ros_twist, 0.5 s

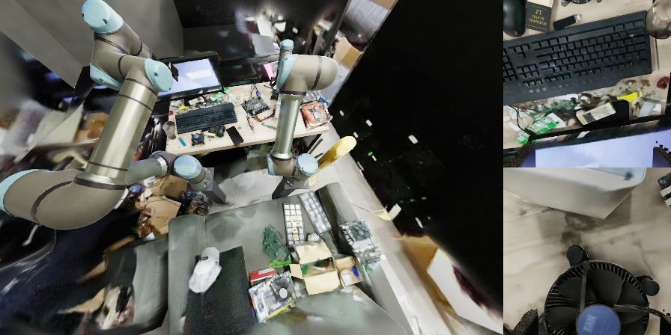R 715 -254 72, 0 0 -100, 1 100 0, 88. L 368 376 412, 48 1 -88, -2 100 0, 87. Camera -294 -4 874, 39 -2 -92, -2 -100 1

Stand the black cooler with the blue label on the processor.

right_twist: {linear: {x: 0.000, y: 0.000, z: -0.014}, angular: {x: 0.00, y: 0.00, z: 0.00}}
right_gripper: {position: 0.088}
left_twist: {linear: {x: 0.000, y: 0.000, z: 0.000}, angular: {x: 0.00, y: 0.00, z: 0.00}}
left_gripper: {position: 0.087}
